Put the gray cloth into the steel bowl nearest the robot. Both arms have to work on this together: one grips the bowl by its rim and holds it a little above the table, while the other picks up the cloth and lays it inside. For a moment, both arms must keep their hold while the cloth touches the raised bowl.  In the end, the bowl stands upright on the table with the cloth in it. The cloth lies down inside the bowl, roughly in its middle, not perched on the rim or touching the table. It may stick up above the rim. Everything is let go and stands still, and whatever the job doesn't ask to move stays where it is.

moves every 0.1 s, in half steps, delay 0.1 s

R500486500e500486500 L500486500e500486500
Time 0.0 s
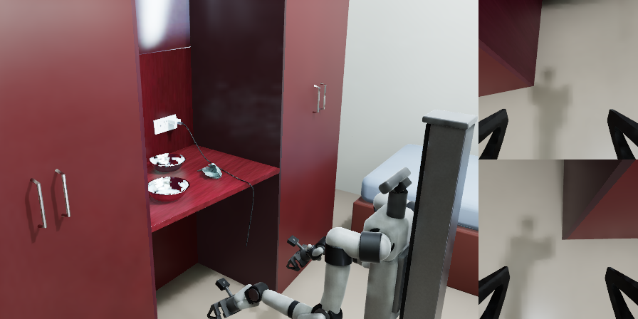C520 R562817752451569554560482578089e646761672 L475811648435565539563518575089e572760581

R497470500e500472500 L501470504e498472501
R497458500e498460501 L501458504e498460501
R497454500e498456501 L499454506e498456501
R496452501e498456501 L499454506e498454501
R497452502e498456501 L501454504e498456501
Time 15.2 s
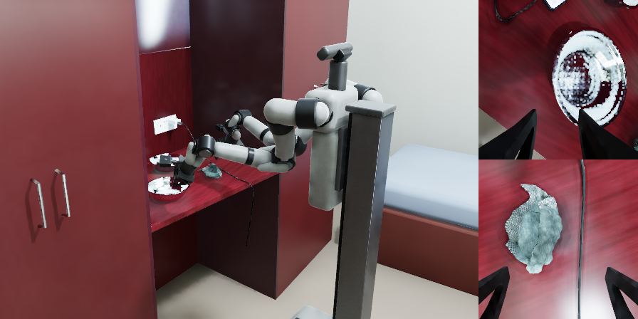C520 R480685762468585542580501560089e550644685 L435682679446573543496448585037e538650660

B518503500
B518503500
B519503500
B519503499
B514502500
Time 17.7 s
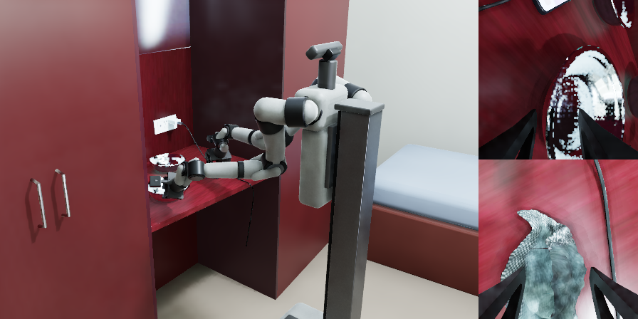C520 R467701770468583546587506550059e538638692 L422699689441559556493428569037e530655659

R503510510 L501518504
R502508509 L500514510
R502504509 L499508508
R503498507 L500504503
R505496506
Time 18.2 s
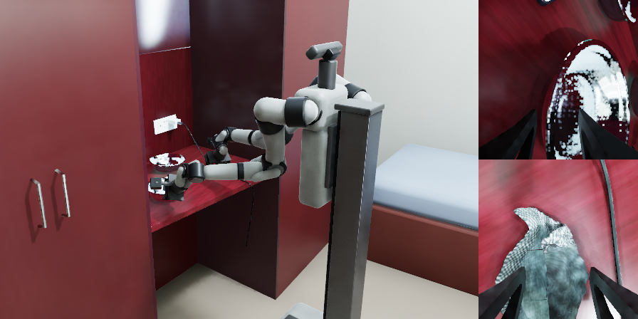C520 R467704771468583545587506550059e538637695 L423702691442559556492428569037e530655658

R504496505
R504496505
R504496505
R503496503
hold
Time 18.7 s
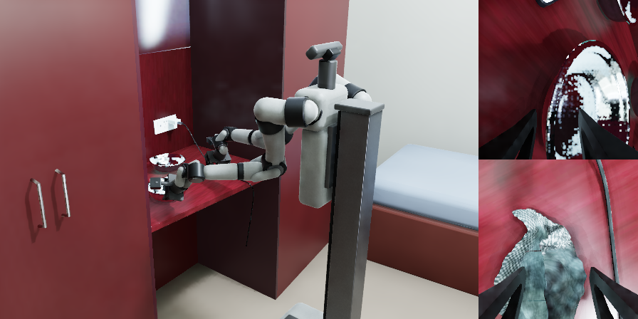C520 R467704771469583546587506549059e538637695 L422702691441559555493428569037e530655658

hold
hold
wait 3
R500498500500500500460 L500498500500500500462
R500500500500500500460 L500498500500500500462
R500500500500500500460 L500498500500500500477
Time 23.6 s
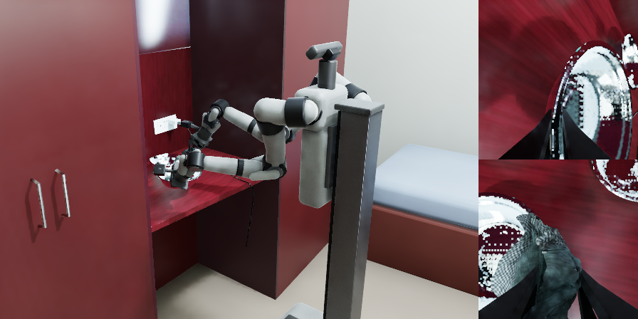C520 R444675738446584511531507595034e542638702 L430691698454560566507428569008e531656657

R456488448503472500490e486462521
R458488454504476499490
R460498460503478503490
R462514459501478502490
R477538472501486502490
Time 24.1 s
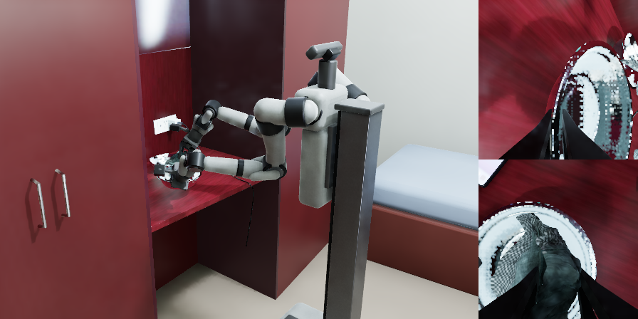C520 R435676726445584499509507599034e539632705 L431692697454560566507428569008e531657656

R490542490
R496542501
R498540501
R496528501
R493516501 L500496503
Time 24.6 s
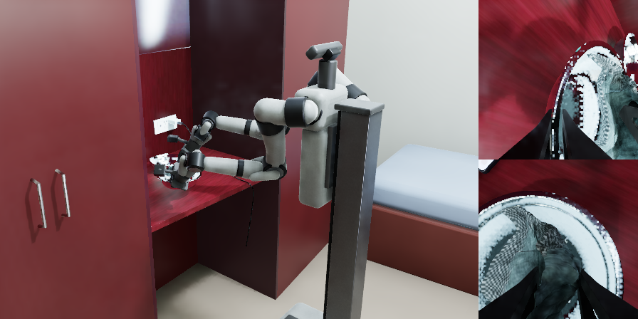C520 R433686723445584496504507600034e538631704 L431692697454560566507429570008e531657656

R492508499
R493506501
R495508507
R498512507
R497510505
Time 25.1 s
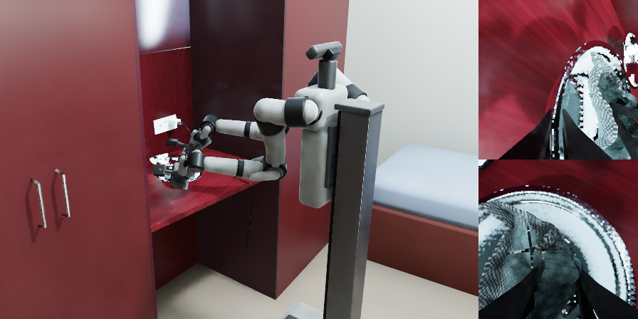C520 R433690722445583496504507600034e538631703 L431692697454560566507429570008e531657656

R497510505e495486507
R498504507e496486508
R498496510
R497494512
R496494508
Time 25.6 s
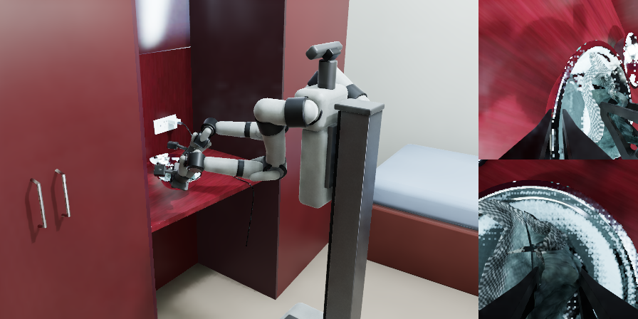C520 R433693722445583495504508600034e538630704 L431692697455560566507429570008e531657656

R496494508
R496496508
R498496504
R500496503
hold
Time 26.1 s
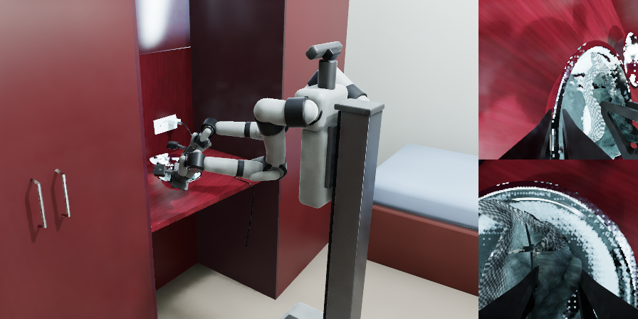C520 R432693722445583497504507600034e538629704 L431692697455560566507429570008e531657656

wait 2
R500498503500502500527
R498498501500502500527
R500500500500500500524
R500498497500500500506
hold
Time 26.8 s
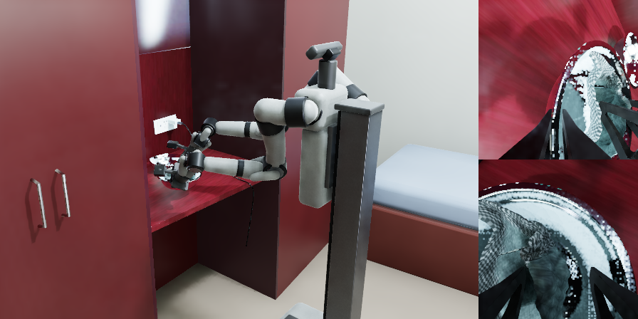C520 R432692723444583498505506600059e538629704 L431692697455560566507429570008e531657656

hold
hold
R506486498
R510470500
R517456502
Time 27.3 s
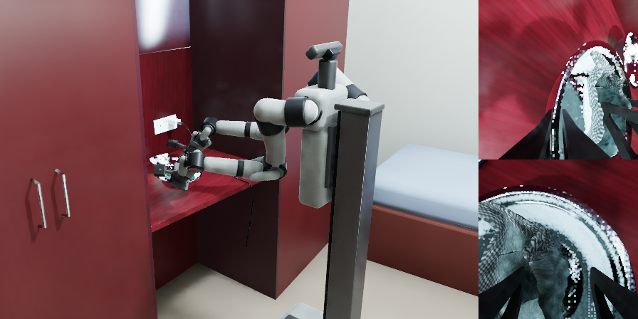C520 R432690722444583498505506600060e538631704 L431692697455560566507429570008e531657656

R523454507
R527458509 L490504490500494500492
R527460512 L481508482500486500492
R532468518498500501500 L472512474498478501492
R536474522498498504500 L467512472497476500492
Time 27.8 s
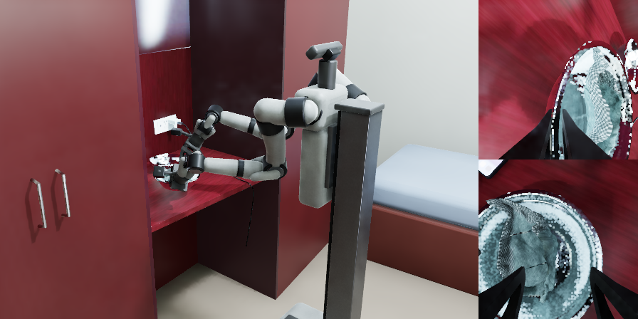C520 R437677725443582499506505600060e544635708 L429693696451559564504428569008e531656657

R546488532498498504500 L472516474497478500492
R548498538498500504500 L477514478497482500492
R541504532 L483508485499488498492
R533504522497500503500 L488510489499492498492
R528498519 L491510492
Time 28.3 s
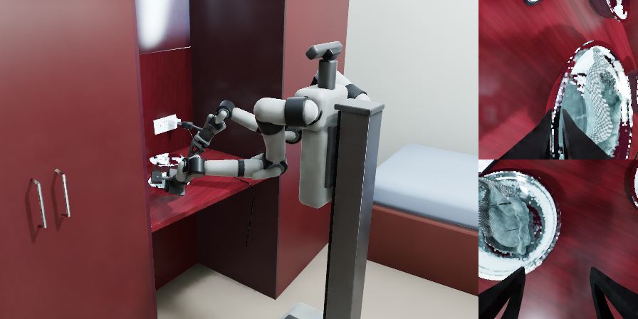C520 R446674732439579499505505600060e553641714 L424697691443560556493428570008e531655659

R523498520498500504500 L494512492
R522500518 L494512489
R513502507 L492504491
R509500505 L492506491
R511496507497498503500e515496516 L494510492
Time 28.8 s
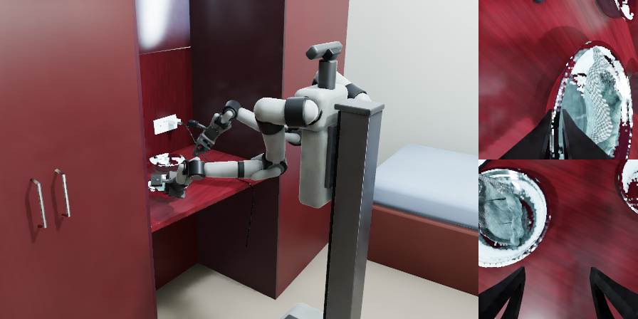C520 R450673736437578500505505600060e558644716 L424699691443560556492428569008e531655659

R513496510e518498519 L494512492
R513498520 L495514491
R507492518503502503500 L494514489e497508484
R502490509 L494508489e499508486
R501492504 L496504488
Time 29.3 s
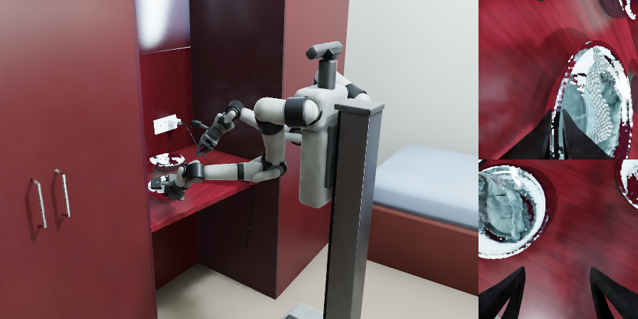C520 R453674737437578498505506600060e560644718 L423702691442559556492428569008e530655658

L499500496
L499500496
L496500495
L498500494
L499500496
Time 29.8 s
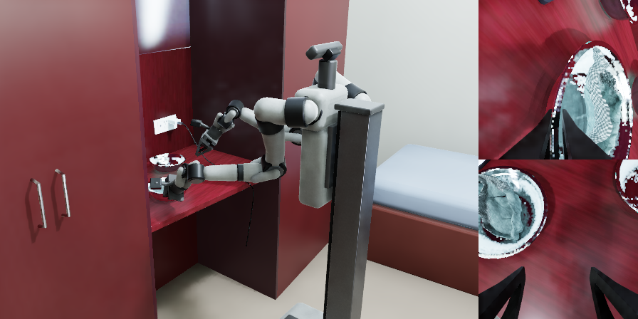C520 R453673738437577498505506600060e560644718 L423702691442560555493428569008e530656657

hold
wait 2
L499498498498500501530
L500500497498500501530
L500500500500500500524
L503502500500500500506
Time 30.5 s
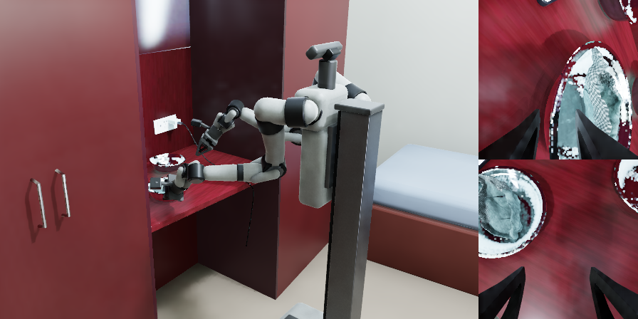C520 R453673738436577499505506600060e561644718 L422702691442560555493428570034e530656657

hold
hold
hold
L501484489
L502472478
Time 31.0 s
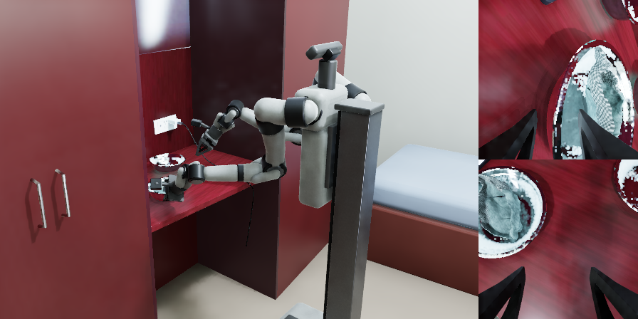C520 R453673738436577499505506600060e561644718 L423702690441560555493429570037e530656656

L504466473499502498500
L504468473
L504458479489500496500
L503446488480498498500
L500442500483500501500
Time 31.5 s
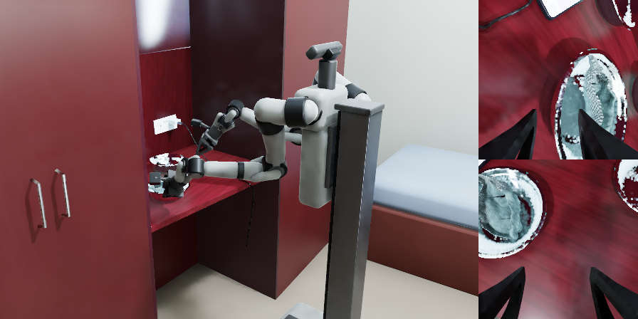C520 R453673738436577499505506600060e561644718 L424694683442564551492433574037e531656657

L499448506487502500500
L502476499493500498500e494478525
L501488502e498482520
L502494506
hold
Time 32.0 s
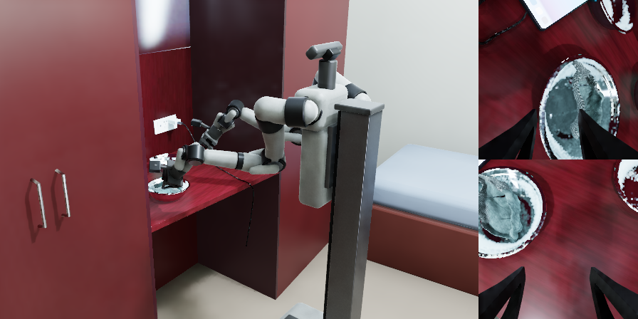C520 R453673738436577499505506600060e561644718 L423687684442568546492440579037e530652662

hold
hold
L501496502
L500496503
hold
hold
